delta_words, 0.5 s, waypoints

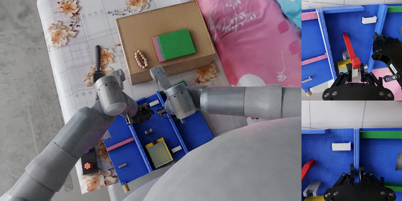R 59 997 238, -9 99 14, 91 2 41, 10. L -22 914 186, 30 95 -4, 88 -26 39, 14. Camera 1026, 0 96 26, 100 0 0

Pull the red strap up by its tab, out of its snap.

R right 1 away 4 tipaway 1 close 10 L right 4 up 1 near 12 tipaway 1 cw 1 tipright 1 close 14
